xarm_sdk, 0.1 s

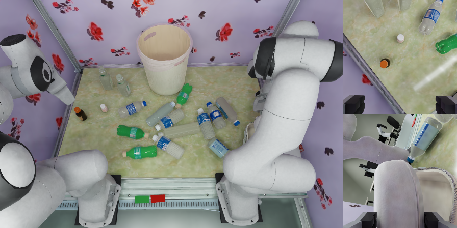R 302 -486 114, -92 24 -32, 38 27 -89, 49. L 329 434 285, -2 2 -100, -62 -78 0, 76. Camera -127 -27 938, 48 1 -87, -1 -100 -2
right.set_servo_cartesian([302.5, -486.1, 113.9, -109.9, -19.6, 82.1])
right.set_gripper_position(536)
left.set_servo_cartesian([328.7, 433.8, 284.8, -179.9, 1.5, -38.6])
left.set_gripper_position(828)

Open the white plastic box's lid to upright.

right.set_servo_cartesian([305.4, -478.4, 127.6, -109.8, -26.2, 84.4])
right.set_gripper_position(492)
left.set_gripper_position(824)
